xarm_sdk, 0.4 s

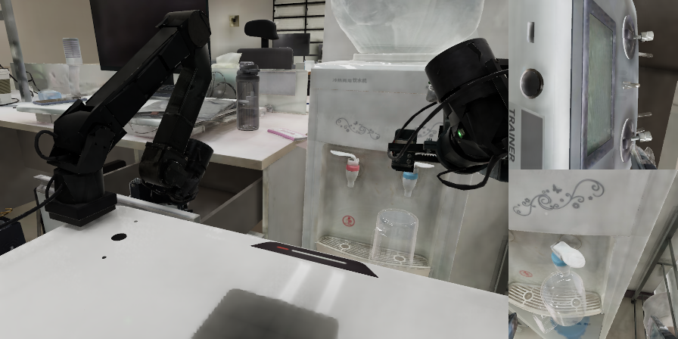R 249 -164 72, 87 9 -48, 11 -99 1, 87. L 303 377 -102, 62 59 -51, 40 32 86, 65. Camera -304 -110 230, 86 40 -33, 42 -91 0
right.set_servo_cartesian([249.1, -164.2, 71.7, 179.3, -61.4, 6.7])
right.set_gripper_position(847)
left.set_servo_cartesian([302.5, 376.6, -101.6, 120.9, -2.3, 132.3])
left.set_gripper_position(633)

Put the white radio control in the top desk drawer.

right.set_servo_cartesian([249.0, -164.2, 71.7, 179.3, -61.3, 6.7])
left.set_servo_cartesian([308.1, 380.4, -108.0, 122.1, -0.9, 133.9])
left.set_gripper_position(849)
